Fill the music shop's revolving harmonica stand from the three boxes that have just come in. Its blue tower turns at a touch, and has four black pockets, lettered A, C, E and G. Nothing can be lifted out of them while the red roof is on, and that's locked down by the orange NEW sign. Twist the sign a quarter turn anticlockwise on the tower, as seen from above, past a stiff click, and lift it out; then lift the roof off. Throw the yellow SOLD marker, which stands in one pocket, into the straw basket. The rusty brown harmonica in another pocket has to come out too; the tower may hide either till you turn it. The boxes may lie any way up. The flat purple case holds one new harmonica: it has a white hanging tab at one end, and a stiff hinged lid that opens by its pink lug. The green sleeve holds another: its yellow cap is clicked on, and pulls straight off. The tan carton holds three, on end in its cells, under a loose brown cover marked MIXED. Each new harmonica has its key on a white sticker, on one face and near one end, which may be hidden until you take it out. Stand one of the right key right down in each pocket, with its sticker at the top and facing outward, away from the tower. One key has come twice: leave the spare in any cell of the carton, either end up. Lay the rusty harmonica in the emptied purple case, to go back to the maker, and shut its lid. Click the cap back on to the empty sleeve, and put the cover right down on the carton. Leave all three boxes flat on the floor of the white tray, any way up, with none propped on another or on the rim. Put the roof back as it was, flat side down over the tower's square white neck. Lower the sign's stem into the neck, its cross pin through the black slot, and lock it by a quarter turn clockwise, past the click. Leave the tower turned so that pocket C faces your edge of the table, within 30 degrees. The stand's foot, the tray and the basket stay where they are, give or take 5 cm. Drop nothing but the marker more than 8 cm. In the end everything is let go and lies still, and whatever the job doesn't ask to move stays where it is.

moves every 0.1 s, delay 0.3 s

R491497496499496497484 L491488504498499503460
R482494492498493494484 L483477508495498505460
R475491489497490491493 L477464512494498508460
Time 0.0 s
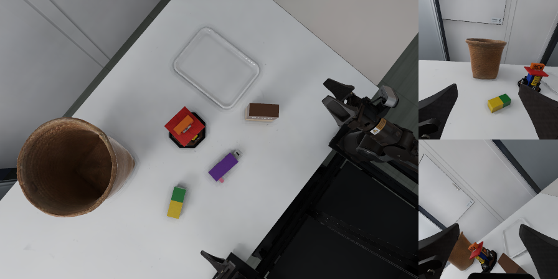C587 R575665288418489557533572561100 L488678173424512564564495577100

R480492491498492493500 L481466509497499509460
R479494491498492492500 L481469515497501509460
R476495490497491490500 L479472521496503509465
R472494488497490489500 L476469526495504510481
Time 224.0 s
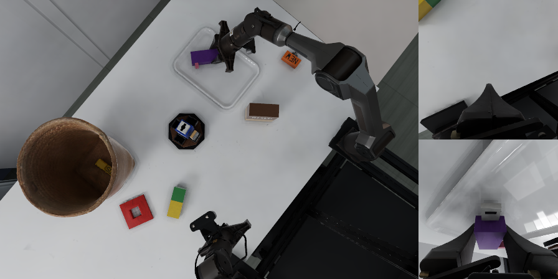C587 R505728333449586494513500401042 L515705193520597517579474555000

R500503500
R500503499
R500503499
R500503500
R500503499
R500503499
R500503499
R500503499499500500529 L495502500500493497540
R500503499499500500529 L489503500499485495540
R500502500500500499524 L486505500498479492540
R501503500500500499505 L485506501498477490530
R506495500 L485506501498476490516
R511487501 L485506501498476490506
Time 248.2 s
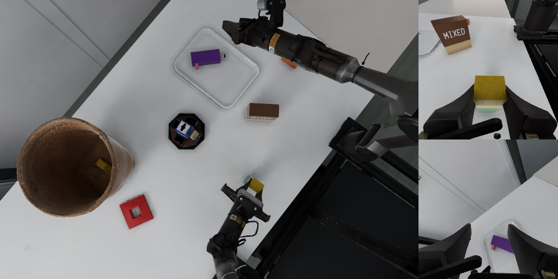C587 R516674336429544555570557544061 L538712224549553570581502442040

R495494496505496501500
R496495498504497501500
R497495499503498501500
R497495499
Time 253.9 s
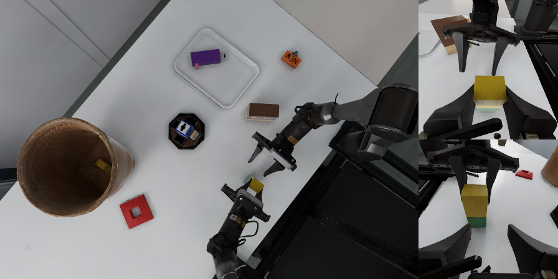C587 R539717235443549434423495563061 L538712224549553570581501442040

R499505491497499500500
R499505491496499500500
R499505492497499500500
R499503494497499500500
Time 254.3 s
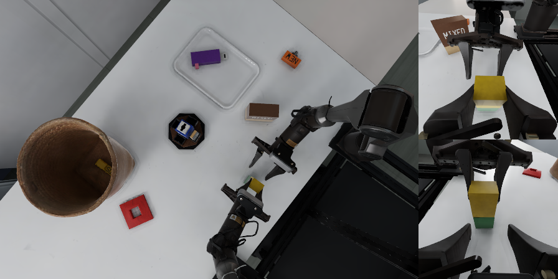C587 R541720232446549432420497560061 L538712224549553570581501442040

R498501497
R498500498
R497499498
R497499498
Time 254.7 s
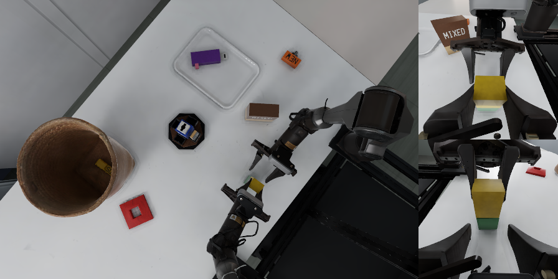C587 R541721230448549430420499560061 L538712224549553570581501442040

R497499499
R497499499
R497499499
R497499499
R497499499
R497499499
R497499499
R498499500
hold
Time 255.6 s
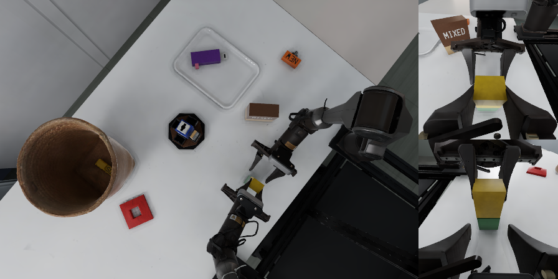C587 R541721230448548430419499559061 L538712224549553570581501442040

hold
hold
R496503494
R494506489
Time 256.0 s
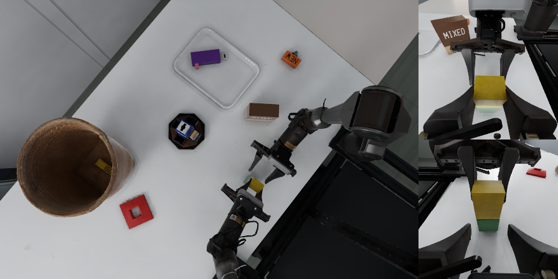C587 R541721229448547429420500559061 L538712224549553570581501442040

R494506490501500501500
R494505491
R494505492
R494505492
R496504495
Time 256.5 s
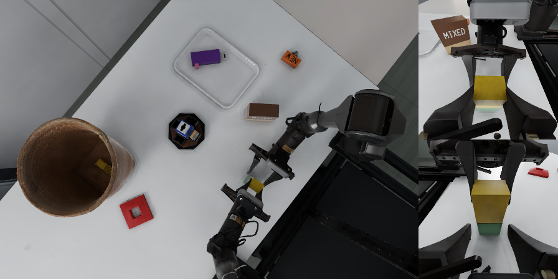C587 R539723226447547429420499559061 L538712224549553570581501442040

R496503496
R496504495
R495504494
R495504494
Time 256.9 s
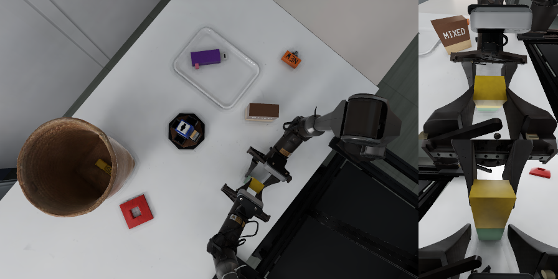C587 R538724224447547430420499559061 L538712224549553570581501442040

R496503496
R498502498
hold
hold
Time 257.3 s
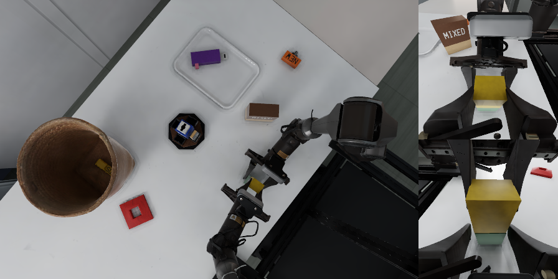C587 R536725222447547430420499559061 L538712224549553570581501442040

hold
R500501499500500500460
R500501500500500500460
R500500500500500500460
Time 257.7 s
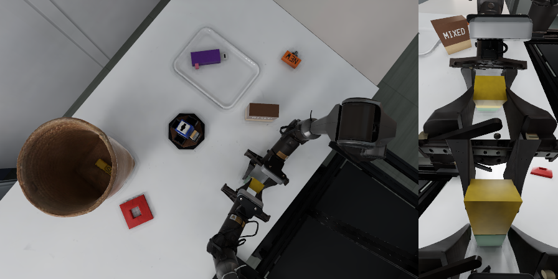C587 R536726222447547430420498559061 L538712224549553570581501442040

R500500500500500500461
R500500500500500500461
R500500500500500500461
hold
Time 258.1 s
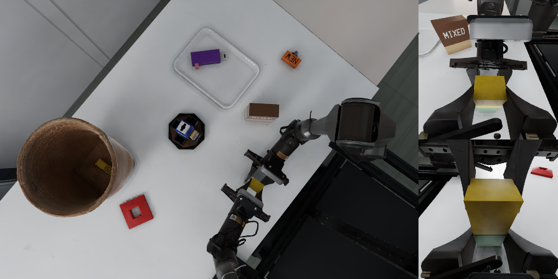C587 R536726222447547430420498560040 L538712224549553570581501442040

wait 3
L500496500
L500491500
L500488500
L500485500
R501502502 L500487501
R501503502 L500489503
R501504503 L500491503
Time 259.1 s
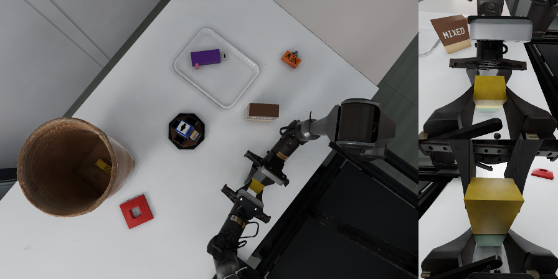C587 R536725221447546429419498559040 L538711224548554569582501442040

R501503503 L500493503
R501502502 L500493503
R501502502 L500494502
R501501502 L500494502
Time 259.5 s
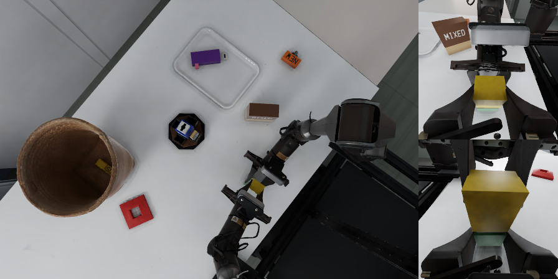C587 R536725221447546429419498559040 L538710224548554569582500442040

R501501502 L500494502
R501501502 L500494502
R501501502 L500494502
R501501502 L500495502
L500495502
L500497501
L499498501
L499498502
L499498501
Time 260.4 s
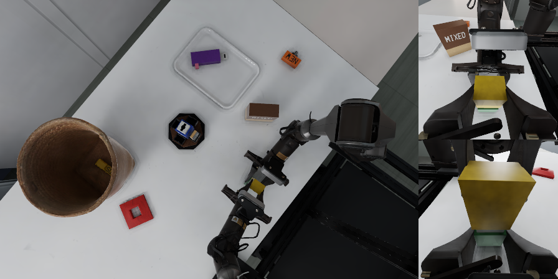C587 R536726222447547429419498559040 L538708224549553569582501442040

L500498501
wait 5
R500500499500500500521
R500500499500500500521
R500500499500499500517
hold
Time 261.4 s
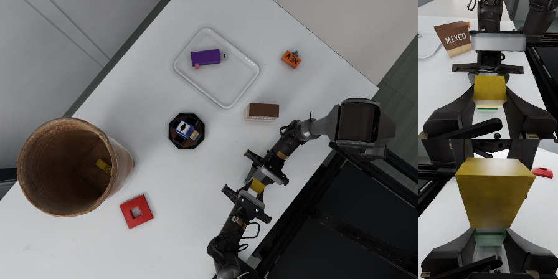C587 R536726222447547430419498559041 L538708224549553570582501442040

hold
hold
hold
hold
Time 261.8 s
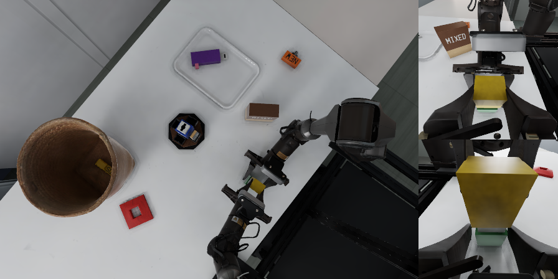C587 R536726222447548430419498559060 L538708224549553570581502442040

hold
R504495507
R507492512
R510490514
R509493509
R509494507
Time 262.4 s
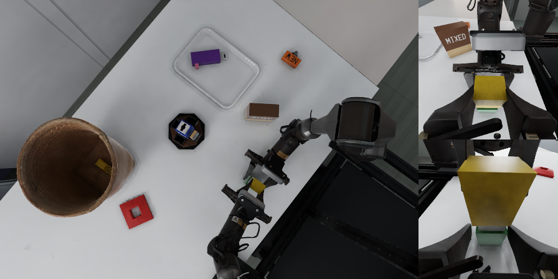C587 R536725223448547429419498559060 L538708224549553570581502442040

R508494506
R507493506
R507493506
R507494506
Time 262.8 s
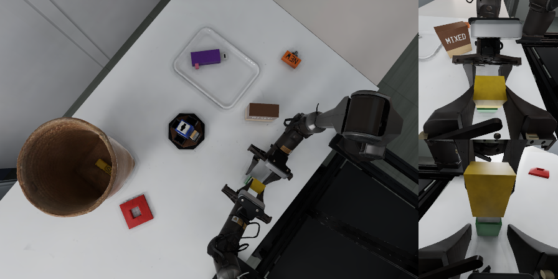C587 R539723227448547429419498559060 L538708224549553570581502442040

R508494506
R507494505
R506496503
R504497500
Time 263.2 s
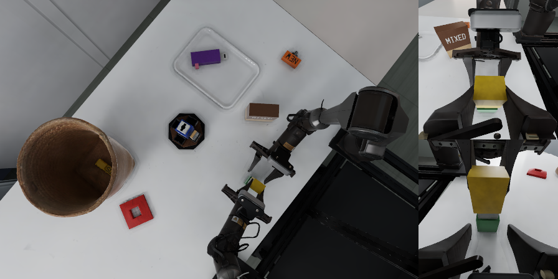C587 R540722229447547429419498559060 L538708224549553570581502442040

R503498499
R502497499
R502497499
R502498499
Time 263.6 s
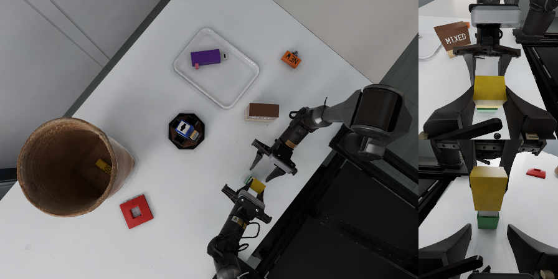C587 R541721230448548429419498559060 L538708224549553570581502442040

R502498499
R502498499
R502498499
R502498499
R502498499
R502498499
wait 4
L500489500
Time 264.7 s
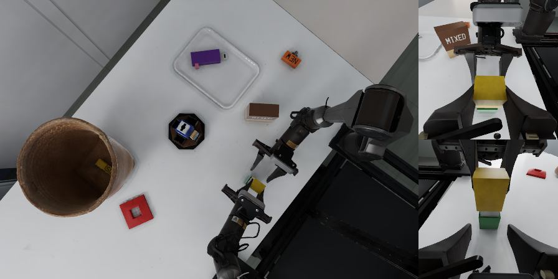C587 R542721230448548429419498559060 L538708224549553570581502442040

L500478500
L500471499
L500470499
L491475503501496502490
L482479509503492505490
R500485503500501499482 L473487512505489507490
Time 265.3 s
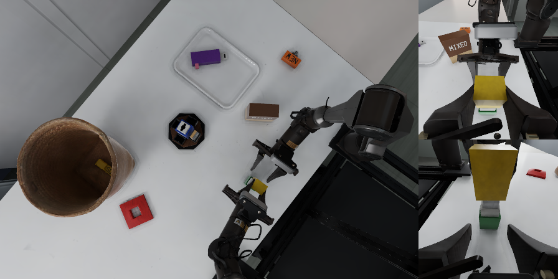C587 R542721230448548429419498559060 L538700225549552570581503441040

R501470505500501499483 L469491514505488508490
R503462506500501498492 L466494514506487509490
R503475505 L473495511505490507490
R498486500 L467496510505488509490
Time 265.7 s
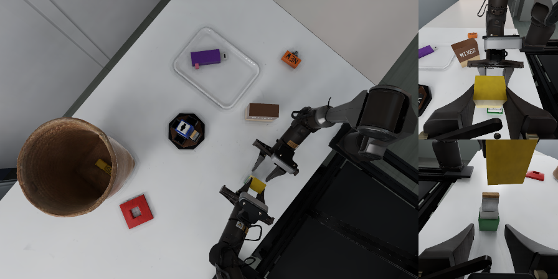C587 R542717230447547429419498559047 L534694227542552575584509447040

R492492496 L460495510505486511490
R490494496 L464496508504487510490
R492497498 L460497505502486511490
R494499501 L456497502502484511490
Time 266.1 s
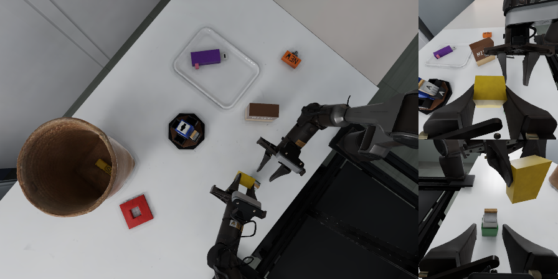C587 R543708231447547429419500559043 L525693230528551581588520457040

R495500501 L461497501501486510490
R495500501 L459499497499485511490
R495500502 L456501494498484511490
R495500502 L461501493498486509490
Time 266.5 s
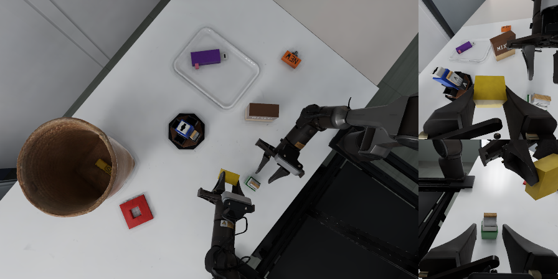C587 R542707229448547429419500559043 L514692232510551585590532470040

R495500502 L460504489495485509490
R495500502 L459506484493484509490
R495500502 L464506484493486508490
R495500502 L465508479491487507490
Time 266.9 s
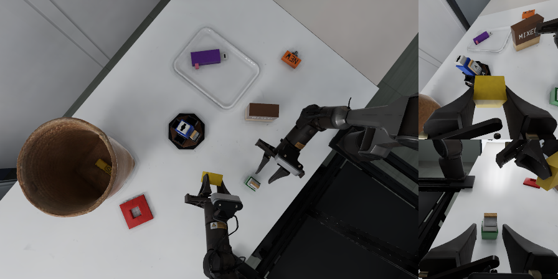C587 R542707229448547429419500559043 L502692230491553584589542483040

R495500501 L466511475489486505490
R497500501 L471510477490488504490
L476513472487488502490
L479516468485489501490
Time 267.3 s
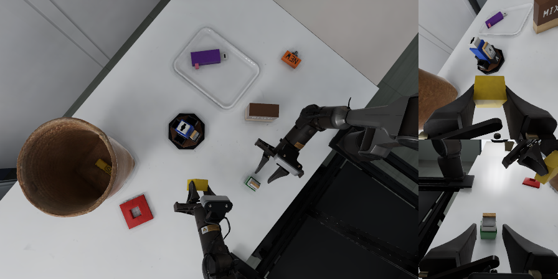C587 R541707230448548429419499559043 L491695225474559577587549491040

L483515471487491500490
L490516470486492497490
L496512477490496495490
L501517472487497492490
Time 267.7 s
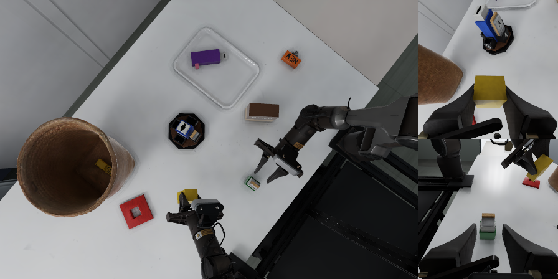C587 R541707230448548430419499559043 L485699216464568564586551494040

L502514478490498493490
L511515476488500490490
L519517474487502487490
L517513480490502489490
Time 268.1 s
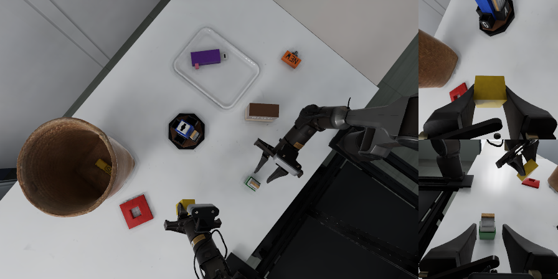C587 R541707230447548430420499559043 L484704208464578552589546492040

L525510484493504486490
L533508486494506482490
L526505490496506486490
L531501495499508485490
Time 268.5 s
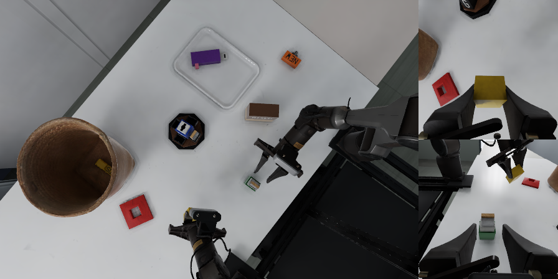C587 R541707230447548430420499559043 L489708201475587542593533485040

L536497499502509483490
L528497500502508487490
L531492504505509486490
L534488507507510485490
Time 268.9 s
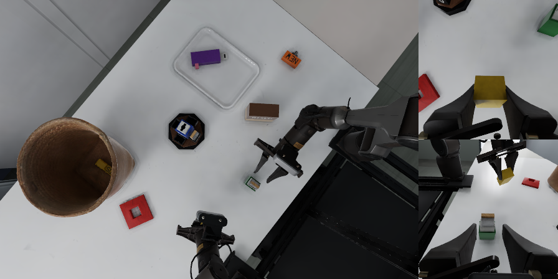C587 R541707230447548430420499559043 L499709198493591540596517477040

L526490506506509488490
L528485508508510488490
L530480511511511487490
L524484509509508490490
